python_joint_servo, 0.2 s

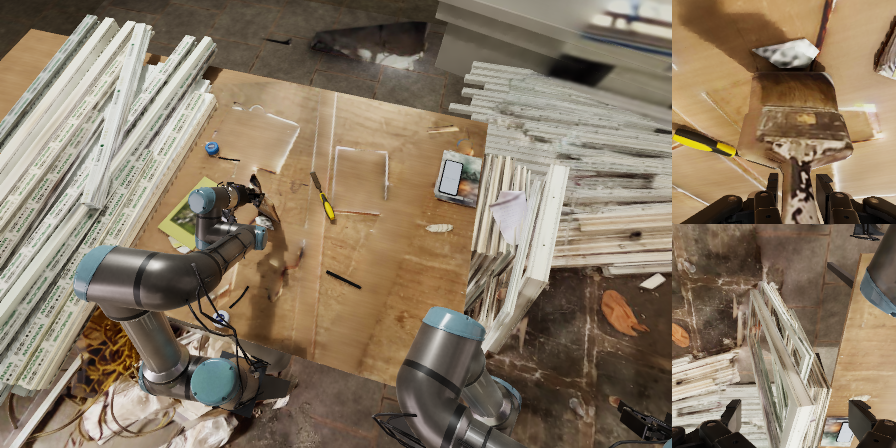R joints -16 -125 103 -59 -63 -108, 197 -595 522, 48 1 -88, -1 100 0, 88. L joints 98 -67 119 -179 -105 20, 630 494 209, 61 -19 -77, 30 95 1, 35. Camera 60 33 1358, 41 11 -90, 27 -96 0
right.servo_j([-0.273, -2.183, 1.793, -1.029, -1.091, -1.892])
right.gripper.move(0.088)
left.servo_j([1.703, -1.163, 2.073, -3.125, -1.840, 0.352])
left.gripper.move(0.035)

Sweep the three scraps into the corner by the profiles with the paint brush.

left.servo_j([1.736, -1.192, 2.116, -3.123, -1.880, 0.408])
left.gripper.move(0.000)
